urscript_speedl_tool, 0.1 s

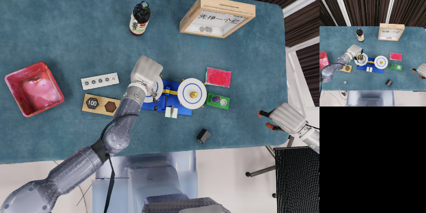R 621 743 -9, -18 97 -18, -71 0 70, 36, tips -14 94 125, -27 130 139, -29 76 89, -43 78 74, -58 79 61. L 154 743 126, 33 92 -19, 47 1 88, 47, tips 7 89 127, 26 129 145, 23 80 76, 40 82 68, 57 81 60. Camera 894, 25 97 5, 97 -25 0

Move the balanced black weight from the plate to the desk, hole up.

speedl(in_tool([0.000, 0.000, 0.000, 0.00, 0.00, 0.00]), a=5) # right
rq_move(158) # right
set_thumb([0.000, 0.000, 0.000]) # right
set_index([0.000, 0.000, 0.000]) # right
set_middle([0.000, 0.000, 0.000]) # right
set_ring([0.000, 0.000, 0.000]) # right
set_little([0.000, 0.000, 0.000]) # right
speedl(in_tool([0.000, 0.000, 0.000, 0.00, 0.00, 0.00]), a=5) # left
rq_move(125) # left
set_thumb([0.000, 0.000, 0.000]) # left
set_index([0.000, 0.000, 0.000]) # left
set_middle([0.000, 0.000, 0.000]) # left
set_ring([0.000, 0.000, 0.000]) # left
set_little([0.000, 0.000, 0.000]) # left
